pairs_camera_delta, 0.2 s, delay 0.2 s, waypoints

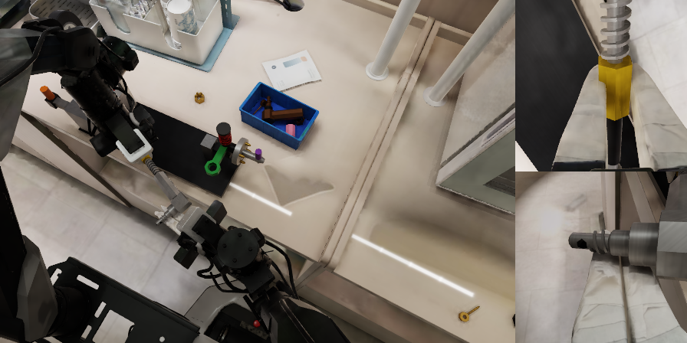R -167 74 619, -84 -42 36, 54 -77 36, 0. L -221 -31 674, 23 56 80, -77 60 -21, 17. Camera 695, 0 -39 -92

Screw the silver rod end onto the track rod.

R: position x=+5 y=-22 z=-25 rotation rx=+2.7 ry=-1.7 rz=+1.2 grip=+1 | L: position x=-1 y=+2 z=+3 rotation rx=-0.2 ry=-0.2 rz=+0.5 grip=-17
